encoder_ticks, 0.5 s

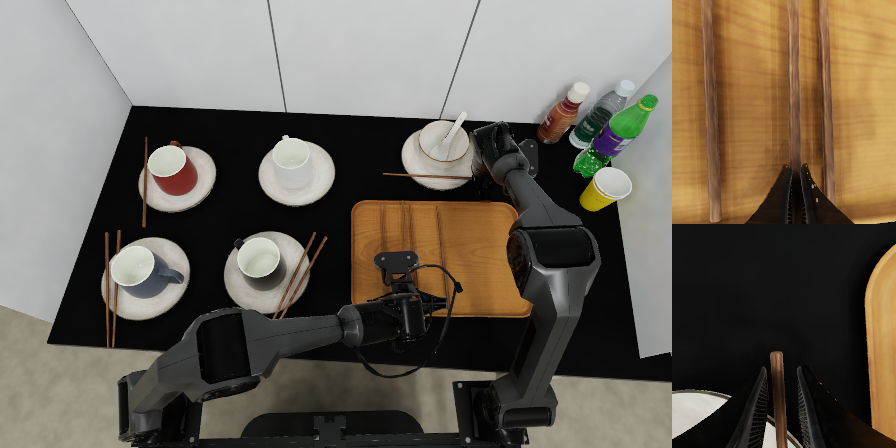R joints 6 123 -95 -20 56 110, 475 -349 45, 24 -28 -93, -96 8 -27, 16. L joints -77 127 -99 22 55 -87, 199 -158 24, 34 -20 -92, -2 -98 21, 5. Camera -25 -16 832, 44 0 -90, 0 -100 0
2118,3448,968,1816,2682,3298,16,1173,3490,918,2297,2671,1058,5

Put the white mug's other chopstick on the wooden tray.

2117,3456,970,1820,2666,3294,16,1174,3496,918,2296,2670,1059,0
